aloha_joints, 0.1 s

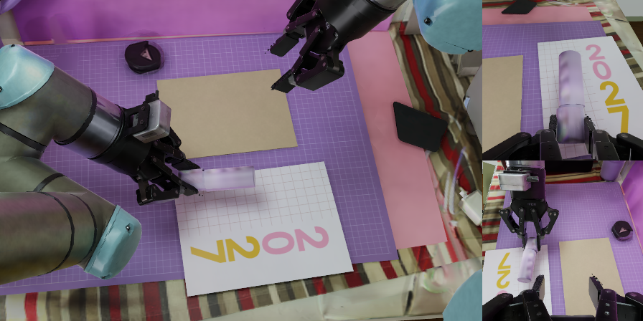R joints 81 -90 109 -104 -60 80, 479 -106 223, 0 51 -86, 100 0 0, 54. L joints 56 -75 134 -173 -122 -127, 398 22 67, -3 -62 -78, -100 5 0, 31. Camera 1 14 847, 48 -8 -88, -7 -100 5
[0.971, -1.304, 2.346, -3.022, -2.125, -2.224, 0.35, 1.420, -1.573, 1.911, -1.816, -1.046, 1.404, 0.62]

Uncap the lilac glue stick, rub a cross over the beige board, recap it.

[1.131, -1.092, 2.239, -3.246, -2.393, -2.218, 0.00, 1.461, -1.532, 1.972, -1.939, -1.041, 1.451, 0.62]
